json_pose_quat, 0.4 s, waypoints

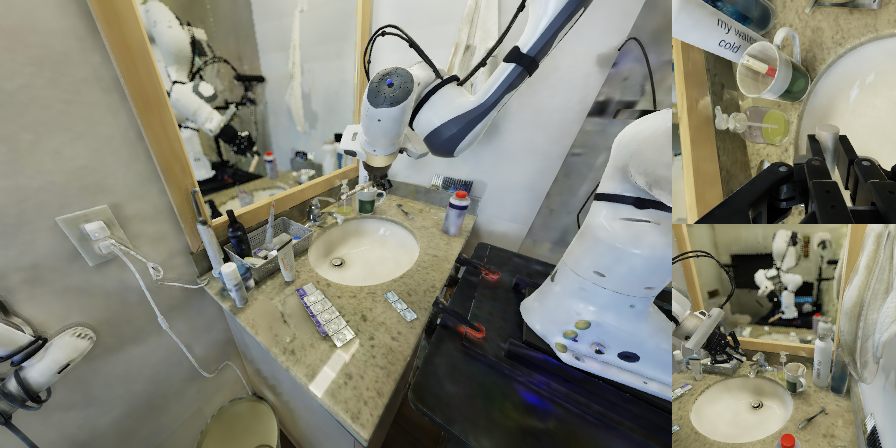R 490 -73 212, 37 -62 -69, -76 23 -61, 16. Camera 181 502 440, 54 -68 -51, -79 -62 0
{"arm": {"position": [0.490, -0.073, 0.212], "rotation": [0.002, 0.480, -0.785, 0.392], "gripper": 0.016}}

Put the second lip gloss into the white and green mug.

{"arm": {"position": [0.572, -0.176, 0.270], "rotation": [0.129, 0.598, -0.599, 0.517], "gripper": 0.000}}
